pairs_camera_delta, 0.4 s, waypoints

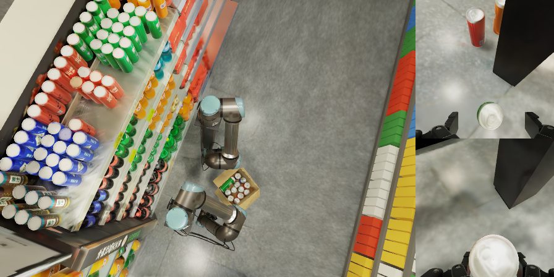R 83 214 2463, -23 -3 97, 72 -68 15, 57. L 9 645 2288, -35 34 88, -36 -91 20, 87. Camera 2610, 0 -22 -98

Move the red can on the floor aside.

R: position x=+97 y=-107 z=+39 rotation rx=+0.0 ry=-4.7 rz=-19.9 grip=-40 | L: position x=+0 y=+0 z=+0 grip=+1
